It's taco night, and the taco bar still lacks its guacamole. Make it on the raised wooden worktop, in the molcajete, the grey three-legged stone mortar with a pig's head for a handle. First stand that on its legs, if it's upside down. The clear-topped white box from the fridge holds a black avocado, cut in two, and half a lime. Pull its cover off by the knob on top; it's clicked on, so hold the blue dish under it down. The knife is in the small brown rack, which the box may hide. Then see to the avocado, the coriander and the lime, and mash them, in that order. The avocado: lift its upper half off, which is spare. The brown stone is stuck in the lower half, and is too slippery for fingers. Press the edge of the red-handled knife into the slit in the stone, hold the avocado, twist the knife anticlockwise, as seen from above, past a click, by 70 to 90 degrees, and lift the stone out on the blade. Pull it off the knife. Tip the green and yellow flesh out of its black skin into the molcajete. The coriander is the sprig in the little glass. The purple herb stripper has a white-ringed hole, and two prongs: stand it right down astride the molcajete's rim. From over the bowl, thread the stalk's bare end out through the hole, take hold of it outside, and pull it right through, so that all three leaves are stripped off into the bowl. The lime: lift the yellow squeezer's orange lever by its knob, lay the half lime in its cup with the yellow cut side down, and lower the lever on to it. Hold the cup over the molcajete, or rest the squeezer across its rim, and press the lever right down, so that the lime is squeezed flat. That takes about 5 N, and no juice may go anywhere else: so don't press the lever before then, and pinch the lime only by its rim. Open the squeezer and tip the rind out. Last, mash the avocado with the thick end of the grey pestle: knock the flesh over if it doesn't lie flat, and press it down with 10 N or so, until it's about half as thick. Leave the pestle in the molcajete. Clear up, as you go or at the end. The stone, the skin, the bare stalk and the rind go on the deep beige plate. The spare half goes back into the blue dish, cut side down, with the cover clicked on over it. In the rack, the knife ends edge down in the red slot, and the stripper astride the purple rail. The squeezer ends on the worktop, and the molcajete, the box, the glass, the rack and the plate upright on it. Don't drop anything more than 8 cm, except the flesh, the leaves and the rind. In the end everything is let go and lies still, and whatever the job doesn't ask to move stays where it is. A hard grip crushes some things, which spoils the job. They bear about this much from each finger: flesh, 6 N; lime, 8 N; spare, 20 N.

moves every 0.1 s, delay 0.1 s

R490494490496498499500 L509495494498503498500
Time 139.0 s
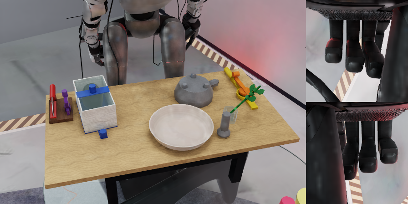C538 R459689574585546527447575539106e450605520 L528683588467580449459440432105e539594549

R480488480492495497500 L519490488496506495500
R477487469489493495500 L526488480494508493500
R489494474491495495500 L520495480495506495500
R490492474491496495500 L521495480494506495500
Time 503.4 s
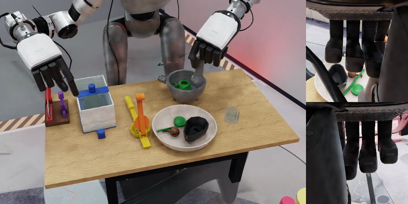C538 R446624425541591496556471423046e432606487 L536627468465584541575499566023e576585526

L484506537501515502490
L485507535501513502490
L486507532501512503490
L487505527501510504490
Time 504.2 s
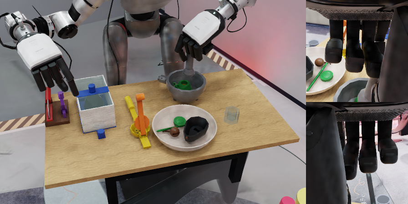C538 R446624425541591496556471423046e432606487 L532634484477585547588497547023e572587533

L493506507503500505490
L492505506503500505490
L492505506503500505490
L491505506502500505490
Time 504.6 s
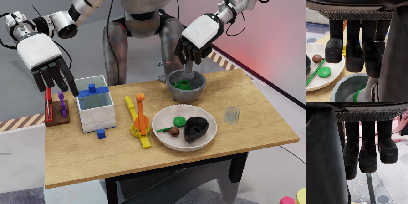C538 R446624425541591496556471423046e432606487 L532637484479585548589496546023e570589533

L491502506502500506490
L492499505502499506490
L492496505503500506490
L492495504503499505490
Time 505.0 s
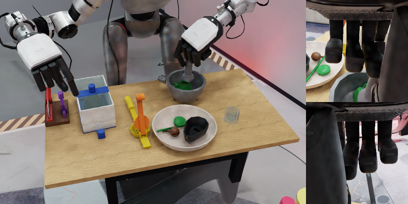C538 R446624425541591496556471423046e432606487 L532639485479585548589497546023e570590533

L491495504503499506490
L491495504502499506490
L492495504502500505490
L495497503501500503490
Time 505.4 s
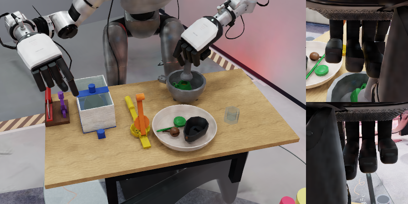C538 R446624425541591496556471423046e432606487 L530638485476584549589498546023e570590533

L497498501
hold
hold
hold
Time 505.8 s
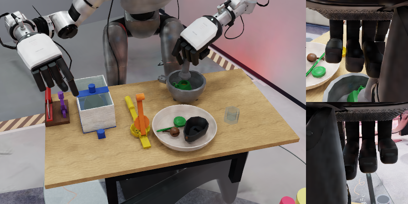C538 R446624425541591496556471423046e432606487 L530638486475583549589500547023e570590533

hold
L500504500
L500509499
L501513499
L503516499
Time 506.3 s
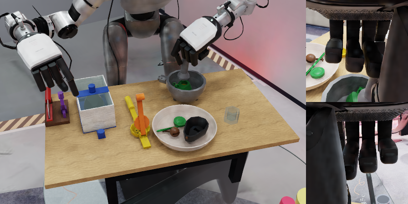C538 R446624425541591496556471423046e432606487 L529638485473583549588501547023e569591533

L504514501
L504513501
L504511502501500498490
L504510501
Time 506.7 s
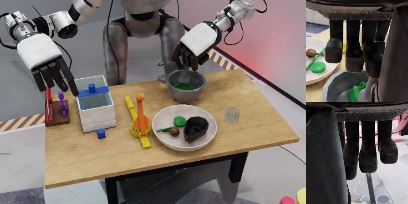C538 R446624425541591496556471423046e432606487 L529642485474583549588500547023e568593533

L505509501501500497490
L506511502501500496490
L507513502502500495490
L508514503502500495490
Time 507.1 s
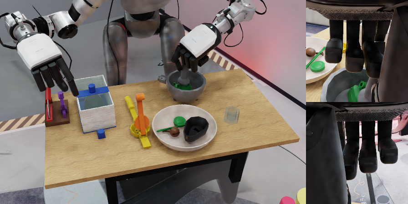C538 R446624425541591496556471423046e432606487 L529644485473583549589501546023e568594532

L508512503502500496490
L508510503502499496490
L508508503502499496490
L508508503502500495490
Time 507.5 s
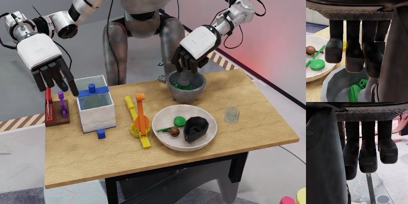C538 R446624425541591496556471423046e432606487 L529645485473583549589501546023e567595532

L508507502502500495490
L508507502502500496490
L507507503502500496490
L506506503502500496490
L505504502501500497490
L503502501
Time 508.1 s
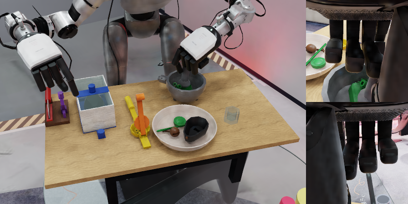C538 R446624425541591496556471423046e432606487 L530646486474583550589500546023e567595532

L503502501
L503502500
L503502500
L503502501
L503502501
L503502501
L503502500
L503502501
L503502501
L503504501
L503505500
L503507501
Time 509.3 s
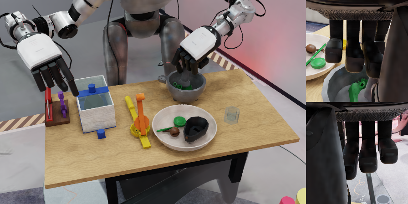C538 R446624425541591496556471423046e432606487 L530646486475583549589500546023e567595532

L503508502502499498490
L504508503502499498490
L504507503502499497490
L504506502502499497490
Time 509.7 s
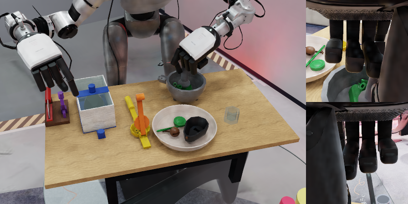C538 R446624425541591496556471423046e432606487 L529646485475584548589501545023e567596532

L505506503502499497490
L506507503503499497490
L506507503503499497490
L506506503503499497490
L505506503502499497490
L505506503502499497490
L506506503502499497490
L506506503503499497490
L506507503503499497490
L506506503503499497490
L506506503502499497490
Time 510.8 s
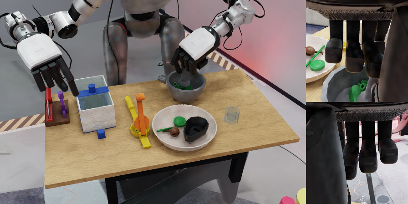C538 R446624425541591496556471423046e432606487 L529646485475584548589501545023e567596532

L505506503502499497490
L506506503502499497490
L506506503503499497490
L505504502502499498490
L503501502501499499490
L501499501500500500490
L501497500
L500498500500500500540
L500498500500500500540
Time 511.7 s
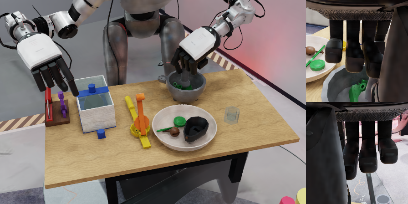C538 R446624425541591496556471423046e432606487 L529646485475584548589501545023e567596532

L499498500500500501531
L493493497498500504516
L492492496497500505510
L492492496497500505506
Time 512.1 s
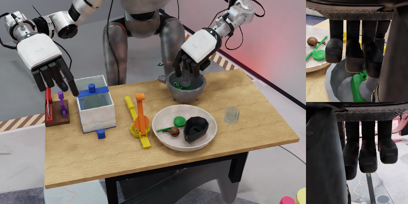C538 R446624425541591496556471423046e432606487 L532648487479583551589494546052e567595532

L492492496497501505505
L494494498498501503505
L496497499499500502505
L498499499500500501505
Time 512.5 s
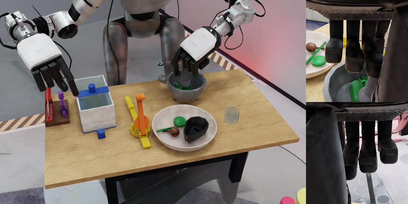C538 R446624425541591496556471423046e432606487 L530647486476584550589498545052e567595532

L499499499500500501505
L500500500500500500505
L500501500500500500505
L501501500500500500505
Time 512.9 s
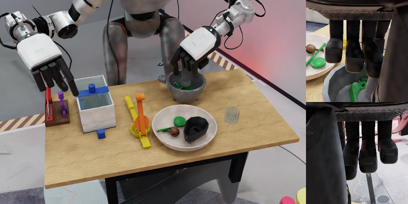C538 R446624425541591496556471423046e432606487 L530646486475584549589499545052e568595532

L501489501500500499505
L502477501500500499505
L507466496500497500505
L511463491499494501505
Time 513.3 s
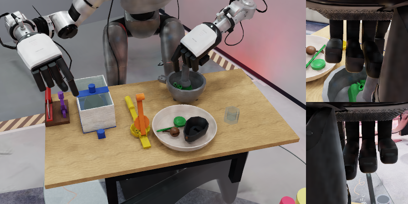C538 R446624425541591496556471423046e432606487 L531642486476583550589498545052e569591533

L524464482499487501505
L534465474498481500505
L542467469498477500505
L546467467498475500505
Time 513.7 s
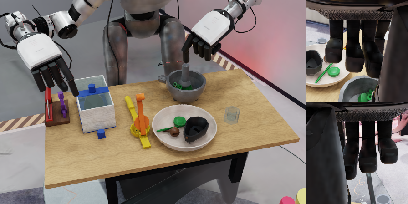C538 R446624425541591496556471423046e432606487 L540629481467583545579499561052e573582534

L532478477499483499505
L518488486499491499505
L507496494499497499505
L505498497499498499505
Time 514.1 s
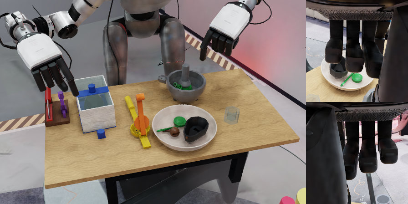C538 R446624425541591496556471423046e432606487 L547624476460583540570499571053e573579535

L505498498499498499505
L505499498499499499505
L504499499500499499505
L502500499500500499505
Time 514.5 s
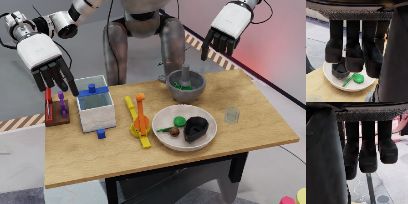C538 R446624425541591496556471423046e432606487 L548624476460583539569499572053e573579535

L501499499500500499505
L500500500500500500505
L500500500500500500505
L499500500500500500505
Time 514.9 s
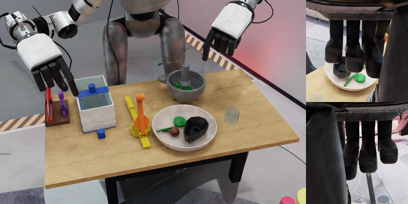C538 R446624425541591496556471423046e432606487 L548624475461583539569499572053e573579534

L500500500500500500505
L500500500500500500505
L500500500500500500505
L500500500500500500505
hold
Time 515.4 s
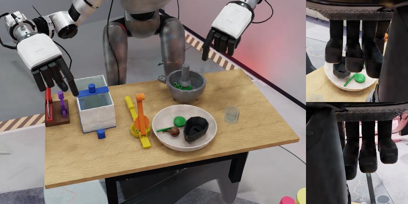C538 R446624425541591496556471423046e432606487 L548624475461583539569499572053e573579534

hold
hold
hold
hold
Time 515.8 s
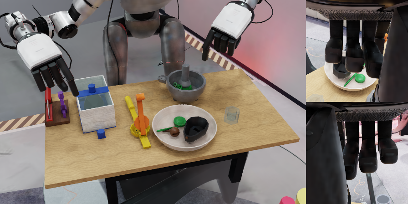C538 R446624425541591496556471423046e432606487 L548624475461583539569499572053e573579534

hold
hold
hold
hold
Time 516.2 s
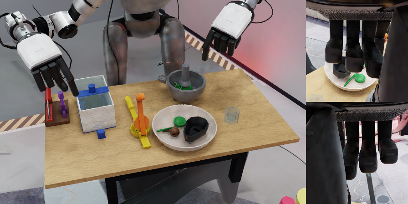C538 R446624425541591496556471423046e432606487 L548624475461583539569499572053e573579534

done
